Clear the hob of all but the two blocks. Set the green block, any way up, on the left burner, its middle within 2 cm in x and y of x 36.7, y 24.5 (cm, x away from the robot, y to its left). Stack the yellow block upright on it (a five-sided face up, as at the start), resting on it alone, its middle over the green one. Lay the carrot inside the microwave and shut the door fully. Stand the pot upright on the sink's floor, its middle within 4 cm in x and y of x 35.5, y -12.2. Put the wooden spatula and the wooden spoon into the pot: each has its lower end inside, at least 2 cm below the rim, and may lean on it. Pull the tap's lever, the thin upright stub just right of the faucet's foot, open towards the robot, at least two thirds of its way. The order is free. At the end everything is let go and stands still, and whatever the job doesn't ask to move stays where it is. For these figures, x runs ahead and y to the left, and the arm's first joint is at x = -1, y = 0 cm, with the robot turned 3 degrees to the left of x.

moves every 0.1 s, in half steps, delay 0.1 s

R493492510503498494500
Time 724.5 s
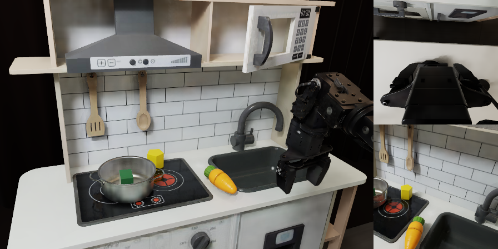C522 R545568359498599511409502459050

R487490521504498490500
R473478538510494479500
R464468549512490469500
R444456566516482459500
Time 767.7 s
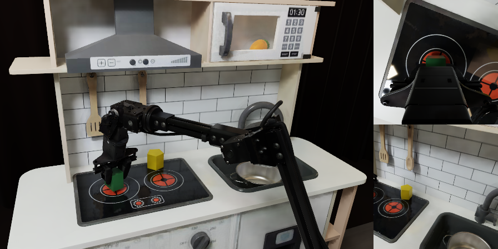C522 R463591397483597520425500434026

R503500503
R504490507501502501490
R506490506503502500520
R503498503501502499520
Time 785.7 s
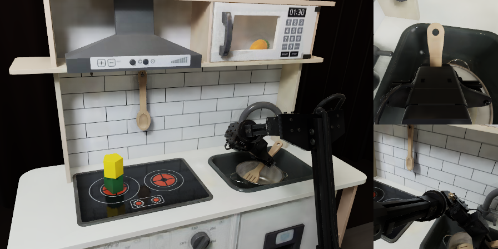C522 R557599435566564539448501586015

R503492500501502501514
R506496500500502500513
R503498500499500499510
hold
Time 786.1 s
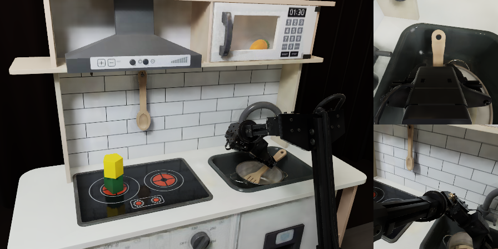C522 R557599435566564539448501586027

hold
hold
hold
hold
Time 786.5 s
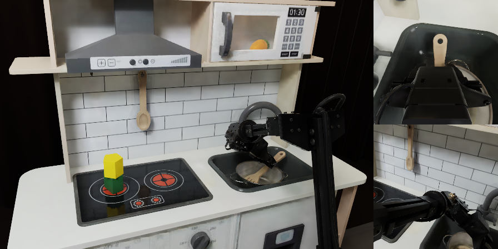C522 R557599435566564539448501586027

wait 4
R492488497
R482478496501500501500
R469466488504494499500
R459460481504488496500
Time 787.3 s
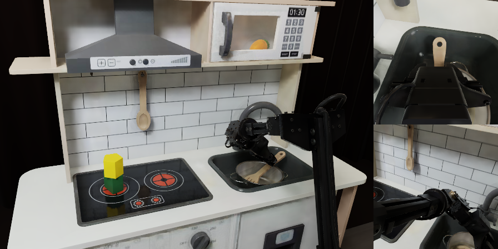C522 R557596435567563540448501586027

R428444481514474494508
R407440482524464493508
R383434484535448493505
R367434485538436490500
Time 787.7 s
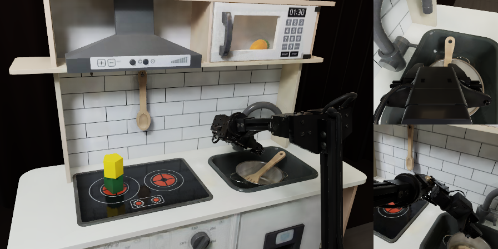C522 R543586432561555558434494575034

R363434481540434489500
R362436479540432489500
R362438476538432488500
R364438476537434489500
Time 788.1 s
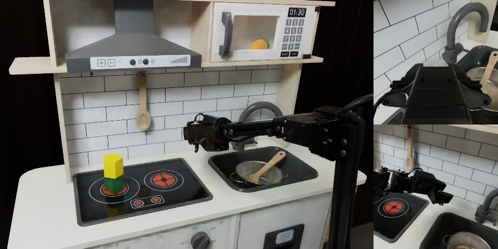C522 R517572430530528591407486535035

R362444479537432489500
R360448481535432488500
R373454479531440489500
R384456476528446492500
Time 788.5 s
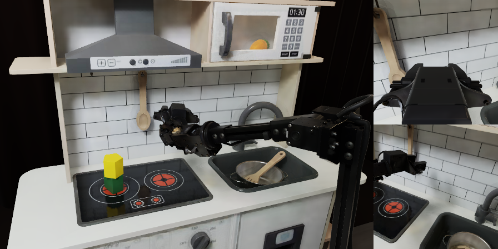C522 R491559426487500599401493487035

R418476482518462493500
R446488488510476496500
R482496496504490499500
R503500500501500499500
